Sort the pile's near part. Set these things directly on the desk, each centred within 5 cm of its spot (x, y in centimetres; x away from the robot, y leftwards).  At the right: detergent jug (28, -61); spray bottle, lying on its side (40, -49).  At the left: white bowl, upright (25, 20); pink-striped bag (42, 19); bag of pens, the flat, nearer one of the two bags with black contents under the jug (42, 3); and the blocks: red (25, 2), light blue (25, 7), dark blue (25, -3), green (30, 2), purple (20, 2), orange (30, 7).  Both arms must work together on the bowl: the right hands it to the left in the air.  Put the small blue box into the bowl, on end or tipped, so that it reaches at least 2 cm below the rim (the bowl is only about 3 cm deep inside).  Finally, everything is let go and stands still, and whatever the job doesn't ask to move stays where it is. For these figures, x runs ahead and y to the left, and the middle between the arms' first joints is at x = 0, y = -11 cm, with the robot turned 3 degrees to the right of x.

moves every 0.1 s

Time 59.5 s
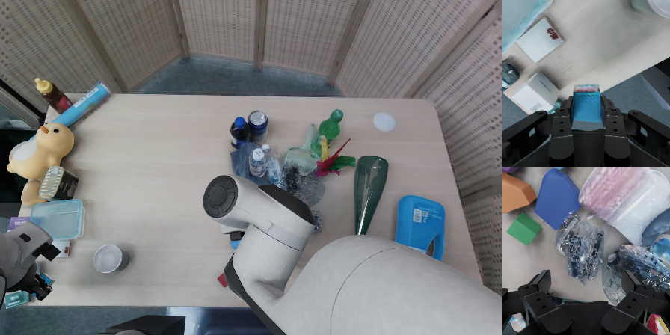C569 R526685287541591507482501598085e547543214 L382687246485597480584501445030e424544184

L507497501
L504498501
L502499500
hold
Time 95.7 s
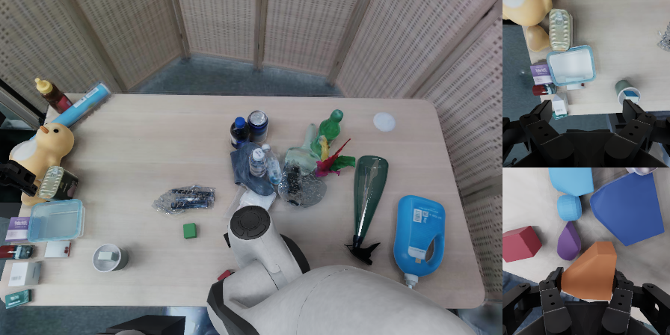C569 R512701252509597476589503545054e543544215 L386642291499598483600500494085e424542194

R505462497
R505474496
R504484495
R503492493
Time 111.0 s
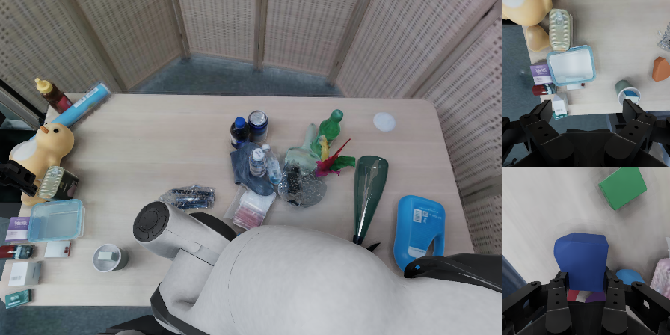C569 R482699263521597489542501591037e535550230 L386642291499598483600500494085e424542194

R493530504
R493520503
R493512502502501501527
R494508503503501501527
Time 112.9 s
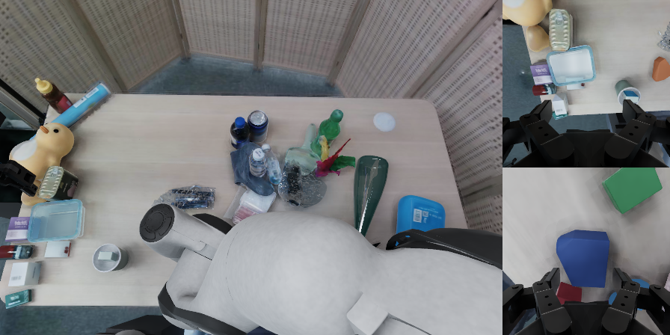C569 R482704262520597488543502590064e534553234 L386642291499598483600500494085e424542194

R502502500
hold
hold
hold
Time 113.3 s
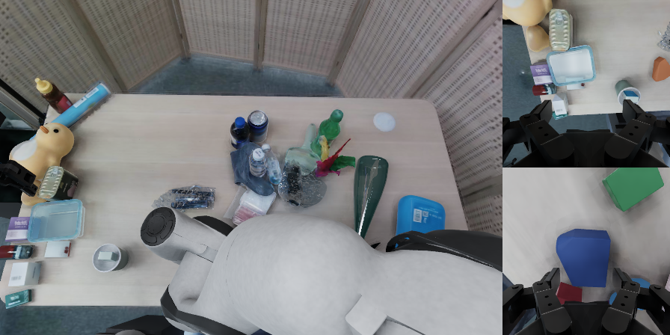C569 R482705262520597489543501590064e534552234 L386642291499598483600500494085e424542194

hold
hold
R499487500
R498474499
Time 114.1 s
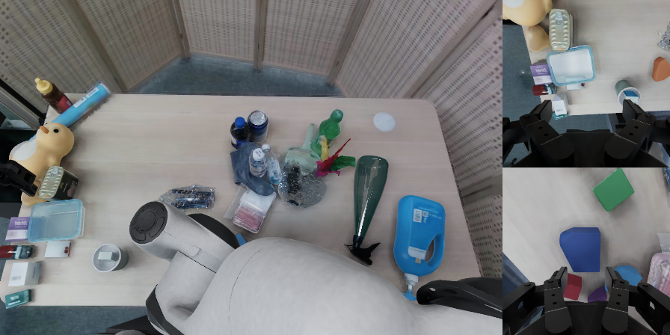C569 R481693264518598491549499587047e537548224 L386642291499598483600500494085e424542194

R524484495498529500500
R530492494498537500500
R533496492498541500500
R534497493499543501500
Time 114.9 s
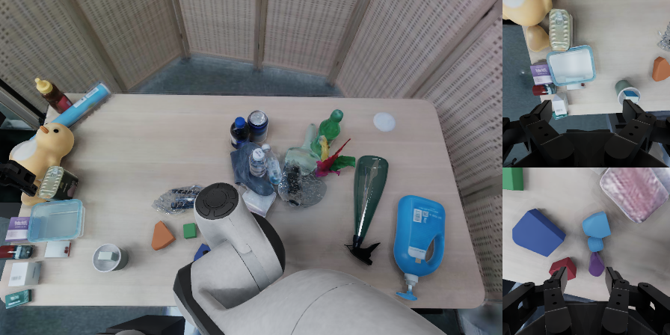C569 R498690262505598481597500526047e543543211 L386642291499598483600500494085e424542194

R523498496501530502500
R518498497500524501500
R510498497500515501500
R504499498500509501500
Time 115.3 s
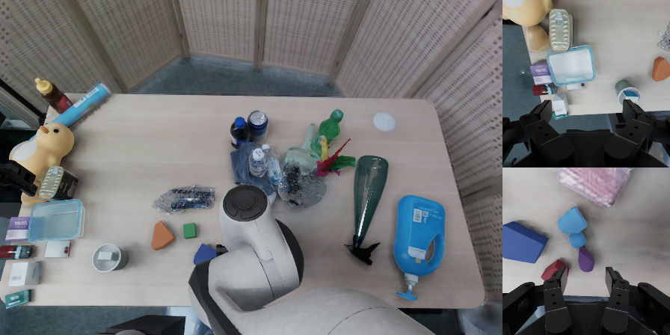C569 R503690261501598482600500504047e545542206 L386642291499598483600500494085e424542194

R501500498499505501500
R500500499499503501500
hold
hold
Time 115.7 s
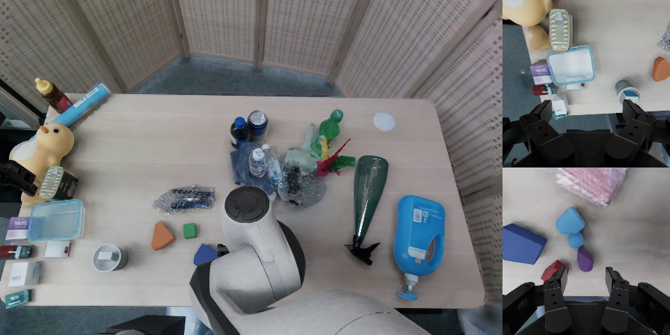C569 R503689261501598482600500502047e545542206 L386642291499598483600500494085e424542194

hold
hold
hold
hold
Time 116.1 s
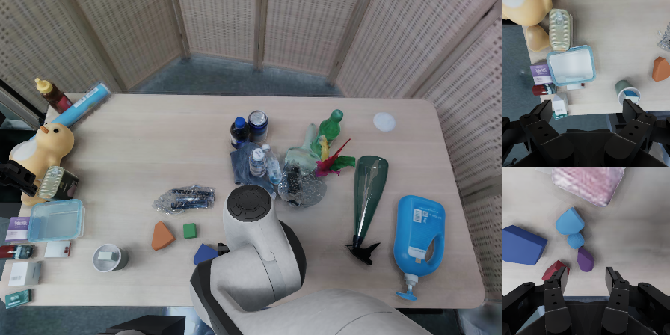C569 R503689261500598482600500500047e545542206 L386642291499598483600500494085e424542194

R499501498
R499501498
hold
hold
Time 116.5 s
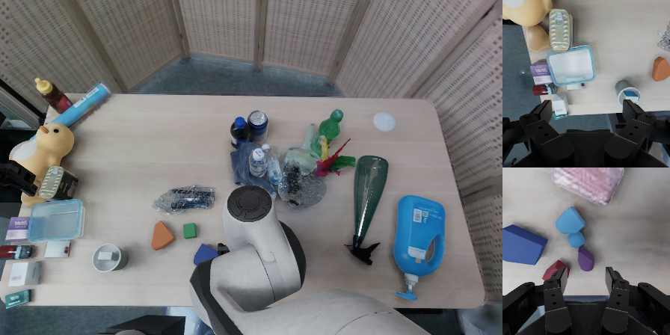C569 R503690261500598482600500500047e545542206 L386642291499598483600500494085e424542194

hold
hold
R499510499499498500500
R498521498499496500500
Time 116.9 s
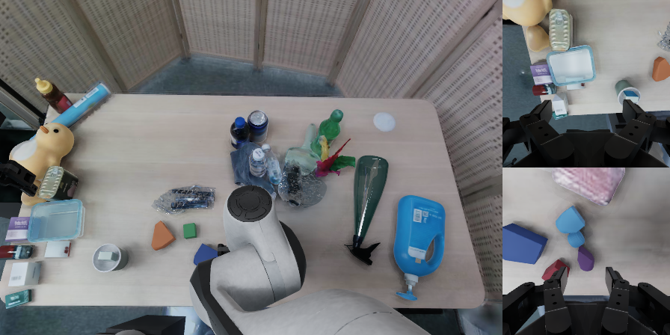C569 R503690261500598482600501501047e545542207 L386642291499598483600500494085e424542194

R498532496499497500500
R498540495
R498539496
R498535497
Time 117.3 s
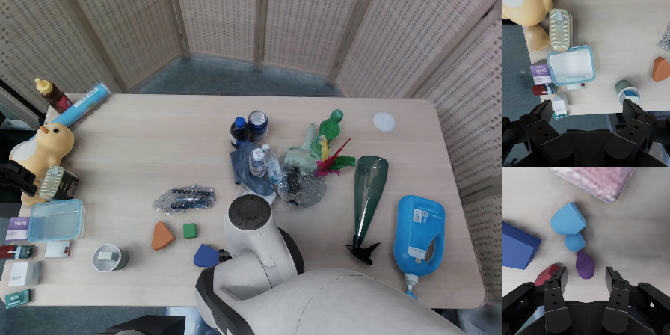C569 R504699259500598481600501504047e543544215 L386642291499598483600500494085e424542194

R497529498
R497525500
R497518502
R497512503
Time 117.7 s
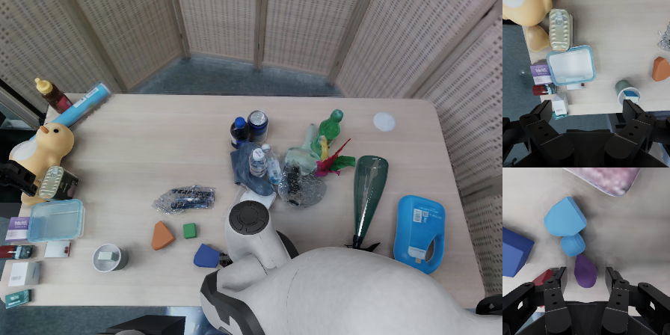C569 R504705257500598480600501505047e542546223 L386642291499598483600500494085e424542194

R497508504500501499460
R497505505500501499460
R497504506501501499460
R497504506501502500465
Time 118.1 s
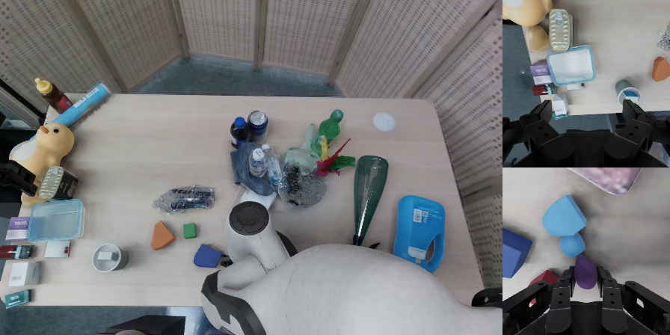C569 R504705257500598480600501505026e542546224 L386642291499598483600500494085e424542194

R497504506500502500473
R497504505500502499475
R499495502500502499475
R501485500500501499475
R502473499
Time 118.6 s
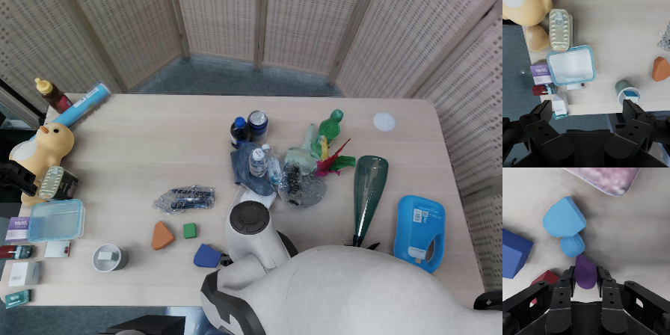C569 R503704257499598480600501504025e542546222 L386642291499598483600500494085e424542194

R503461498
R503460499
R504463500
R504475499
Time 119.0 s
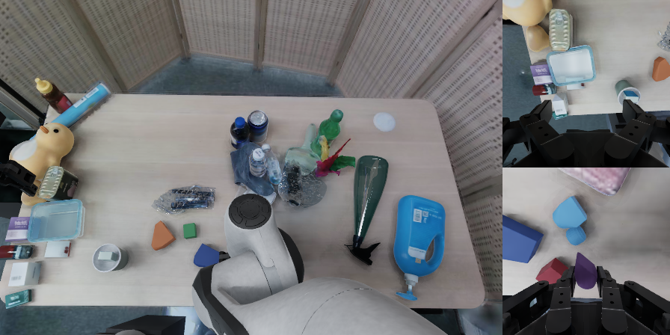C569 R503695258499598480600501503025e544543211 L386642291499598483600500494085e424542194

R504485497
R503493496
R501497496
R500499496
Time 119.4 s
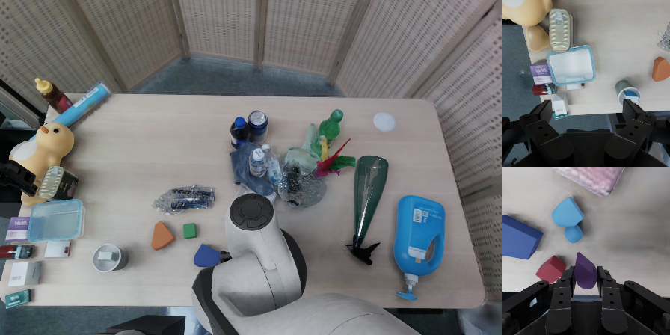C569 R504692258500598481600501503025e544542206 L386642291499598483600500494085e424542194

R499498496
R499498497
R499498497
R499498497
R499498497
R499498497
R499498497
R499498498
R499498499
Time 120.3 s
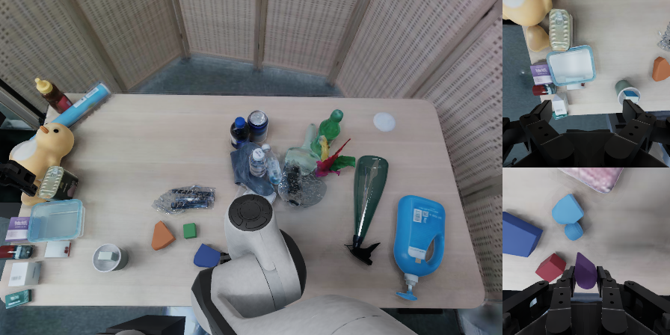C569 R504692257500598481600501504025e544542206 L386642291499598483600500494085e424542194

hold
hold
hold
hold
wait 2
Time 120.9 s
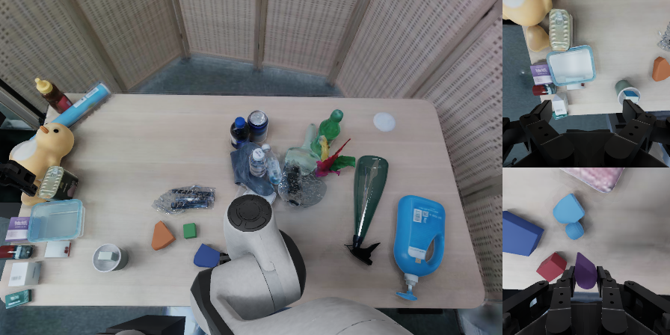C569 R504692257500598481600501504025e544542205 L386642291499598483600500494084e424542194

hold
hold
hold
hold
R487499497500494500490
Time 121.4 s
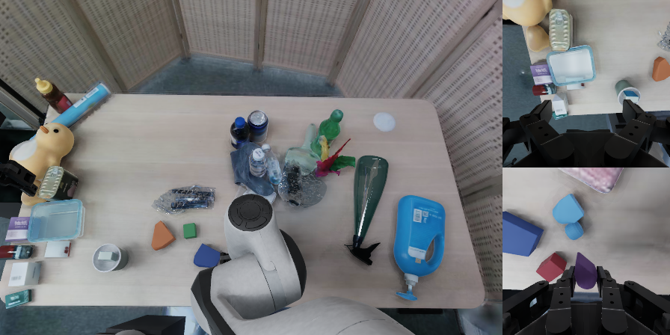C569 R504692257500598481600501504025e544542205 L386642291499598483600500494084e424542194

R475498495500488500490
R453496492500477500490
R436495490500468500490
R422497489499468500490
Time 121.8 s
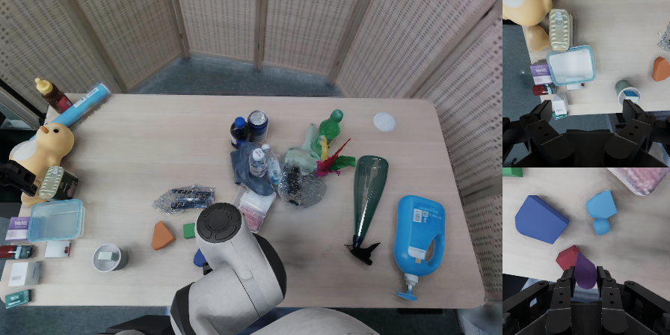C569 R493689254505598483597500525025e543543206 L386642291499598483600500494084e424542194

R414500487498472500490
R415507489497479500490
R418513490497484500490
R434526494496489501490
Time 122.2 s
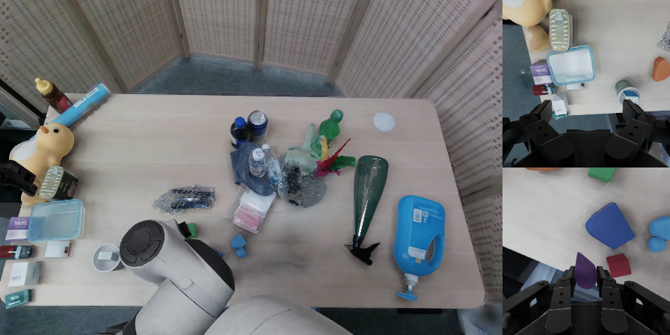C569 R471689249509599486588499548025e537545215 L386642291499598483600500494084e424542194

R448537497496493500490
R465543500496497500490
R476545504497499501490
R482541505498501502490
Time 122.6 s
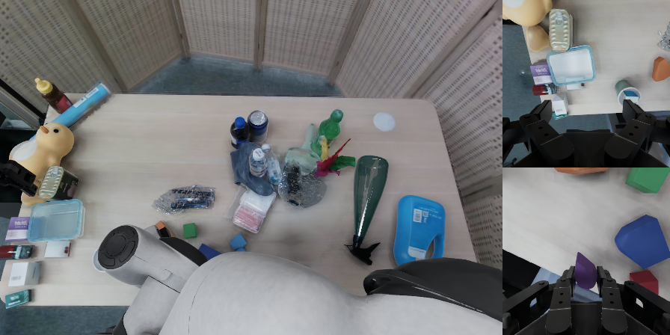C569 R463698248511598484585499552025e530551228 L386642291499598483600500494084e424542194

R486535505
R486524505
R486515504
R486508504500500502517
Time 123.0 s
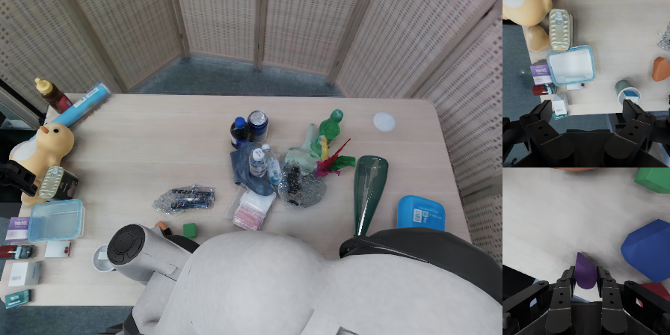C569 R463704248511598482586500551025e528555234 L386642291499598483600500494084e424542194

R487505505501500502517
R488505505501500502517
R489505504501500502512
R494503502
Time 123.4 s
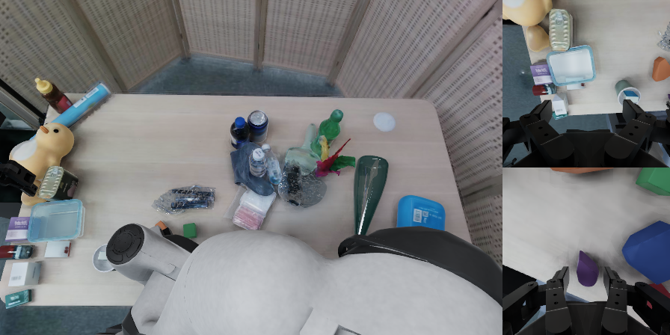C569 R462704248511598482586500551043e527555234 L386642291499598483600500494084e424542194

R498500500
R498500500
R498500500
R497500500
R496500501
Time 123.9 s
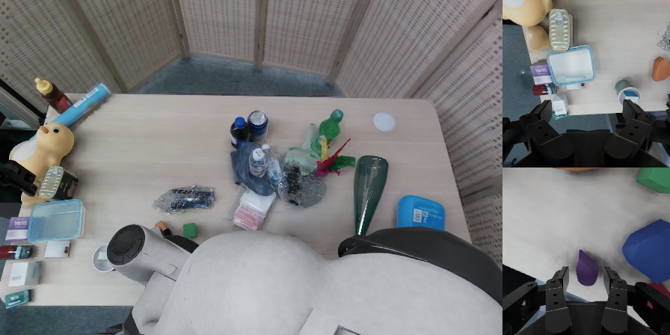C569 R463704248511598482586500551043e527555234 L386642291499598483600500494084e424542194

R497500501
R497499501
R497499501
R497499501
R497500501
R497500501
R498500501
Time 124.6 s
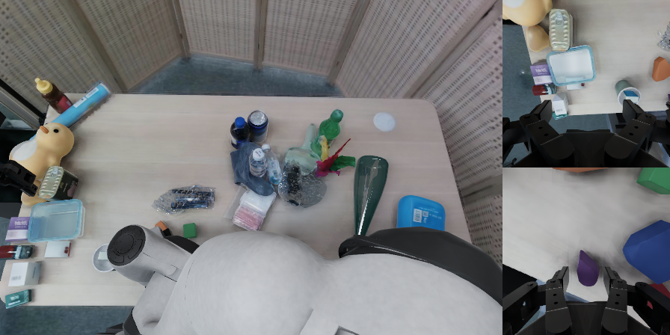C569 R462704248510598482586500551043e528555234 L386642291499598483600500494084e424542194

R498500501
R498500501
hold
hold
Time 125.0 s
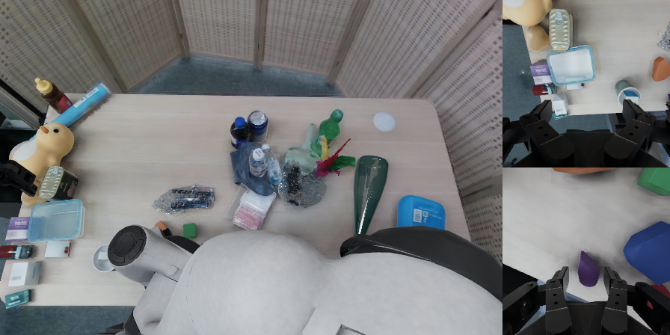C569 R462704248509598483586501551043e528555234 L386642291499598483600500494084e424542194

hold
hold
hold
hold
R500487501
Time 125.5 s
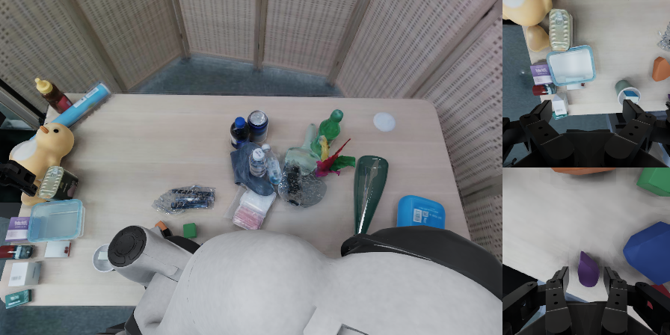C569 R462704248509598483586501551043e528554234 L386642291499598483600500494084e424542194

R501473502
R506460508500500500513
R512450513500499499513
R529457524501497500511
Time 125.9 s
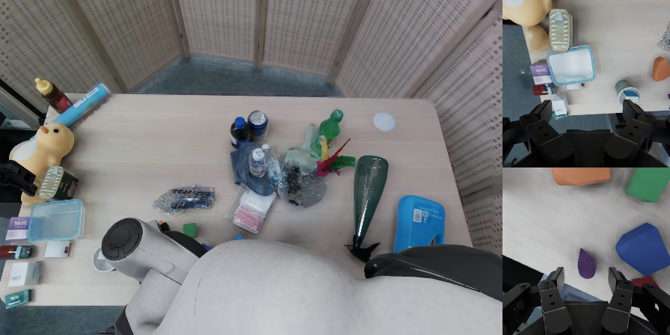C569 R462695251508598484586501550055e532551229 L386642291499598483600500494084e424542194

R545467531503496501500
R562481538503496501500
R573490542503496502500
R572497542503496502500
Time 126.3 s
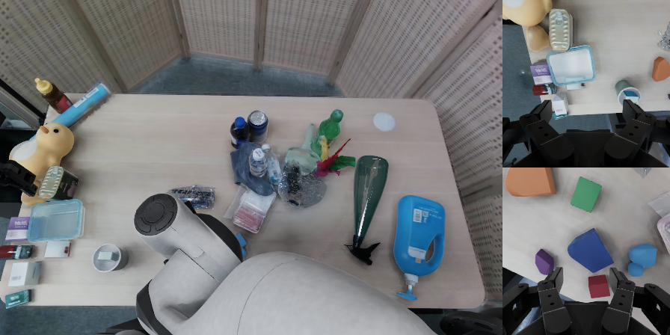C569 R479689264508599488585500553056e539546220 L386642291499598483600500494084e424542194

R566500540503496503500
R550501530502496503500
R536501522501497503500
R519500512500497502500
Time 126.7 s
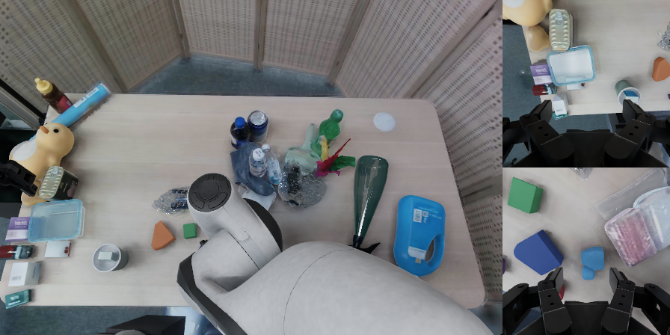C569 R495691274506599491584500554056e543544218 L386642291499598483600500494084e424542194

R507498505500497502500
R501497501
R499497500
R500497500
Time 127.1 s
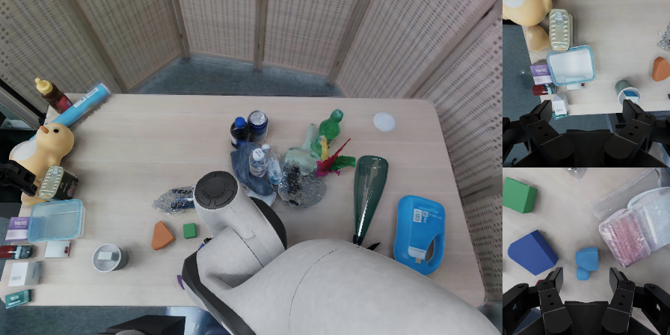C569 R496691275506599491584500555056e543544218 L386642291499598483600500494084e424542194

R500497499
R499498499
R499498499
R499498500
R499498500
R499498500
R499498500
R499498500
R499498499
R499498499
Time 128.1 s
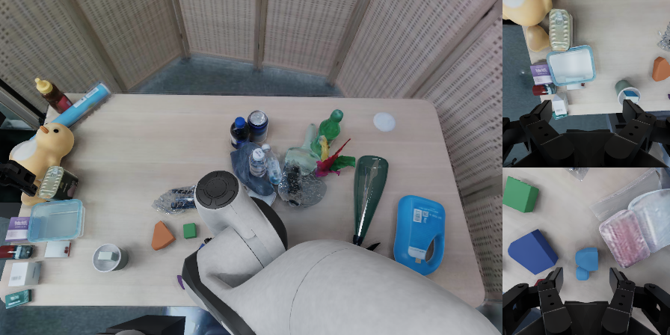C569 R496690275505599491583500556056e543544218 L386642291499598483600500494084e424542194

R499498499
R499499499
hold
hold
R499510499
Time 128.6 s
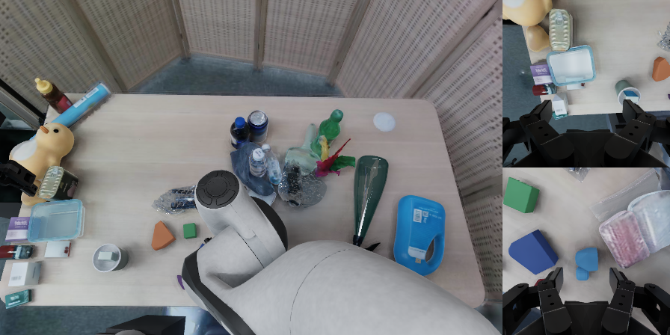C569 R496690275505600491583501556056e543544218 L386642291499598483600500494084e424542194

R499520499
R499531499
R499541498
R497541498
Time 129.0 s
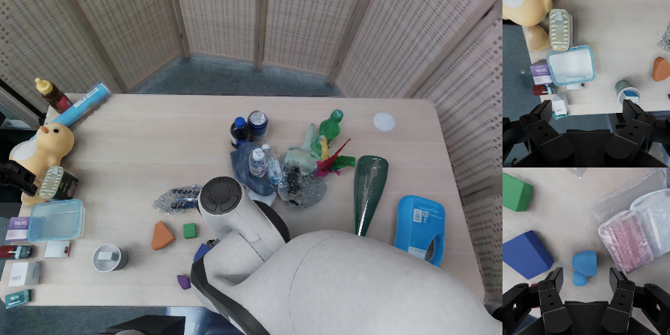C569 R497696275505600493582500557056e543546223 L386642291499598483600500494084e424542194

R496537497
R495531498
R494527500
R494519502
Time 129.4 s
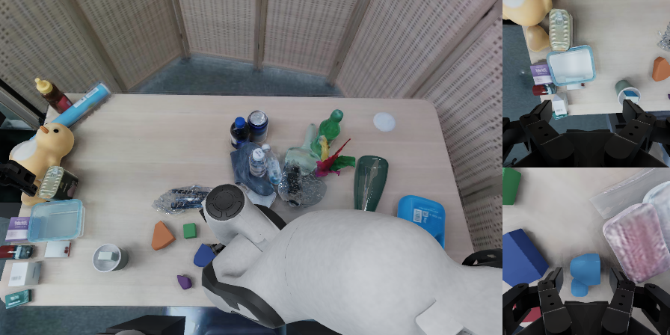C569 R498704273505600491582501557056e542549231 L386642291499598483600500494084e424542194

R493513503
R493508505500502500460
R493505505500502500460
R493505505500502499460
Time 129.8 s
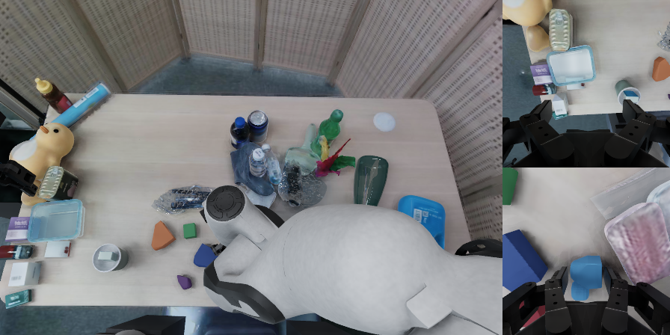C569 R497705273504600491582501557040e541550233 L386642291499598483600500494084e424542194

R494505504500502499460
R494505504500501499464
R495506503500501499466
R497496501500501499466
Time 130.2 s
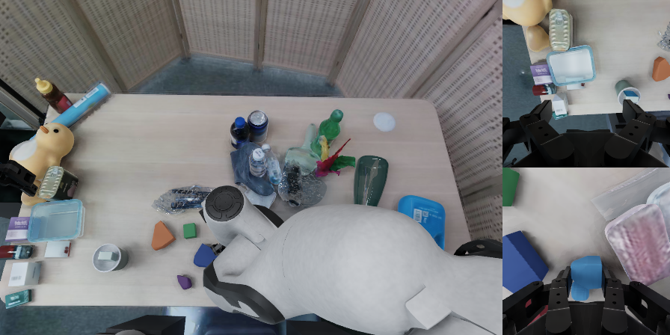C569 R497705273504600492582501557034e541550232 L386642291499598483600500494084e424542194

R499487499500501499466
R500474498
R502463496
R504461497
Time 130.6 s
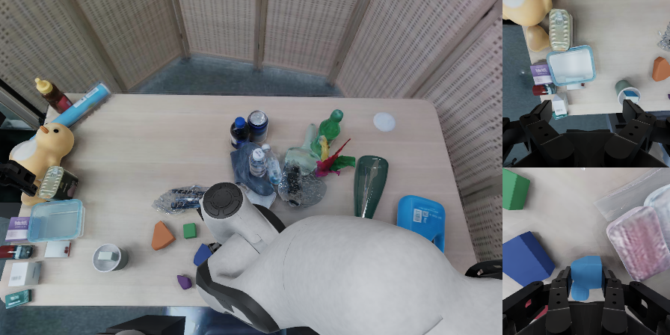C569 R496700273503600491583502556034e542548227 L386642291499598483600500494084e424542194

R506464497
R507476497
R506487496
R506495496
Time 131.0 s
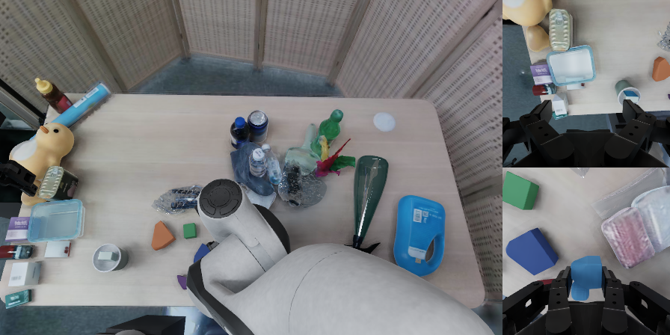C569 R496692273504600493583500556034e543544218 L386642291499598483600500494084e424542194

R504500496
R503501497
R502500498
R502500498
R501500498
R501500498
R501500498
R501500498
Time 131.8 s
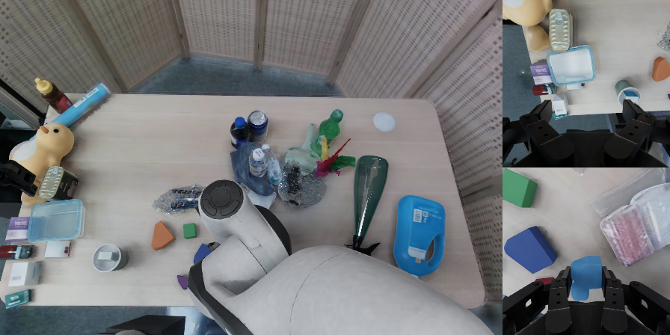C569 R497692273505600493583500556034e543544217 L386642291499598483600500494084e424542194

R501500498
hold
hold
hold
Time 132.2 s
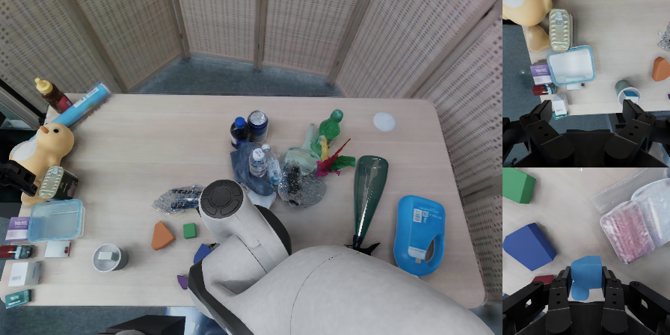C569 R498693272505600492583500556034e543544217 L386642291499598483600500494084e424542194

R498499501
R498499501
hold
hold
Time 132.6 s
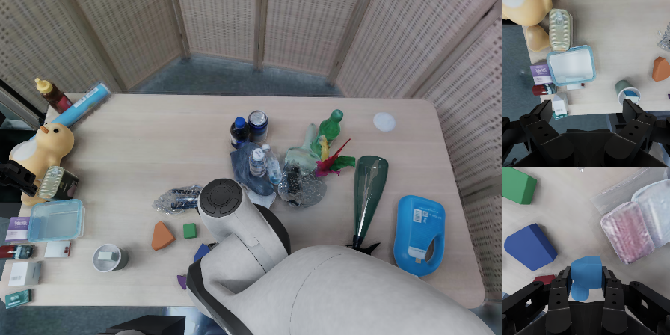C569 R497692273505600492583500556034e543544217 L386642291499598483600500494084e424542194

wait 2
R488499497500499500490
R476498495500498500490
R456497490500495500490
R440498486499494500490
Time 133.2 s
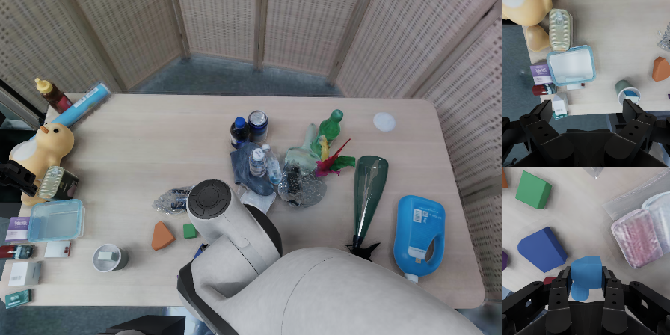C569 R491691271505600492580501559034e542545218 L386642291499598483600500494084e424542194

R426500483499493500490
R419502482500493500490
R417506483500495499490
R417509483499497499490
